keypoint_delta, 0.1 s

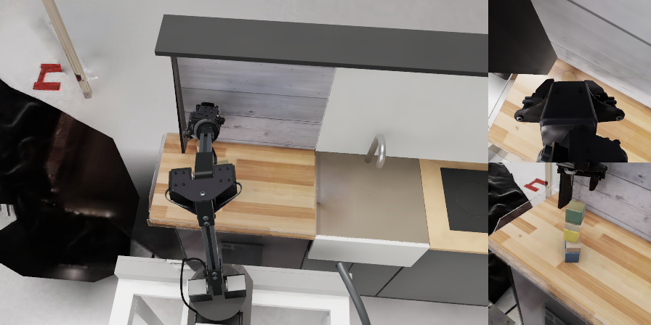R -96 897 622, -15 92 37, 92 0 39, 40. Camera 995, 0 86 51, 100 0 0

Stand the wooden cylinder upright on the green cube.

R497538506501498502492499500
